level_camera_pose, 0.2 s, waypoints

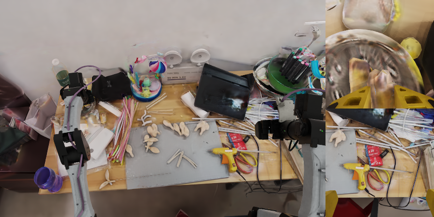R 386 753 353, -2 89 46, 100 -1 6, 94. L -391 1024 643, -16 88 45, 94 0 33, 23. Camera 1061, 0 87 50, 100 0 0
R597688338498589546600499506094 L402756411484588545594500533023

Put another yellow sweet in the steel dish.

L402756412486587547595498532018
